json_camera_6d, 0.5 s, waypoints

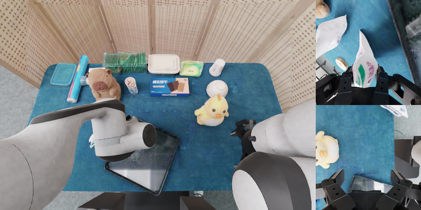R 238 137 446, 1 39 92, -8 92 -39, 85. L -247 141 677, -68 15 71, 46 84 27, 35. Camera 765, 0 -36 -93
{"right": {"position": [0.238, 0.137, 0.446], "rotation": [0.997, 0.073, -0.038, -0.082, 0.916, -0.392], "gripper": 0.085}, "left": {"position": [-0.247, 0.141, 0.677], "rotation": [0.561, -0.516, 0.647, 0.464, 0.844, 0.270], "gripper": 0.035}}

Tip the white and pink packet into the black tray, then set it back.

{"right": {"position": [0.238, 0.137, 0.446], "rotation": [0.997, 0.073, -0.038, -0.082, 0.916, -0.392], "gripper": 0.085}, "left": {"position": [-0.246, 0.141, 0.675], "rotation": [0.566, -0.517, 0.642, 0.468, 0.843, 0.265], "gripper": 0.074}}
